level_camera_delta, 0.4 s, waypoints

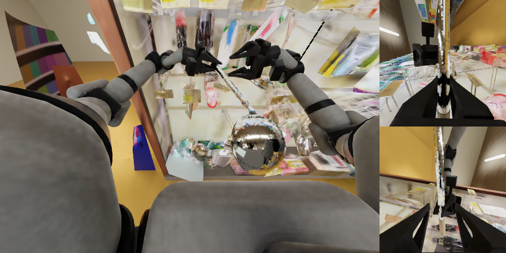R 144 112 396, -97 20 -10, -19 -98 -11, 52. L 105 124 437, 96 22 -17, -21 98 5, 19. Base. Camera 289, 0 71 70, 100 0 0

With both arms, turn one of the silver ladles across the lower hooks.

R500500500500500500499 L500502500500500500481 B500500500
